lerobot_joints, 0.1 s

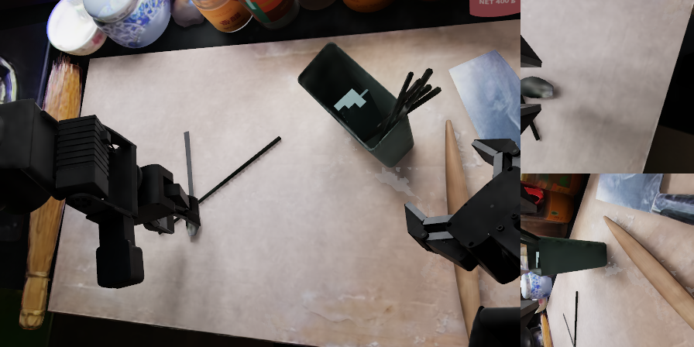R joints 39 -15 1 -148 -162 -47 -47, 281 -156 174, 54 54 -64, -71 70 -1, 81. L joints -24 57 -62 -109 -42 -25 -73, 252 213 60, -13 -4 -99, -28 96 0, 36. Camera 144 -195 735, 23 39 -89, 9 -92 -37
{"right_j1.pos": 38.8, "right_j2.pos": -15.2, "right_j3.pos": 0.7, "right_j4.pos": -147.6, "right_j5.pos": -162.5, "right_j6.pos": -46.7, "right_j7.pos": -46.7, "right_grip.pos": 76, "left_j1.pos": -24.4, "left_j2.pos": 57.2, "left_j3.pos": -61.6, "left_j4.pos": -109.0, "left_j5.pos": -42.2, "left_j6.pos": -25.5, "left_j7.pos": -73.0, "left_grip.pos": 34}

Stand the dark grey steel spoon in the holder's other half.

{"right_j1.pos": 38.8, "right_j2.pos": -15.2, "right_j3.pos": 0.7, "right_j4.pos": -147.6, "right_j5.pos": -162.5, "right_j6.pos": -46.7, "right_j7.pos": -46.7, "right_grip.pos": 77, "left_j1.pos": -24.1, "left_j2.pos": 57.1, "left_j3.pos": -62.2, "left_j4.pos": -109.1, "left_j5.pos": -44.5, "left_j6.pos": -26.1, "left_j7.pos": -71.8, "left_grip.pos": 34}
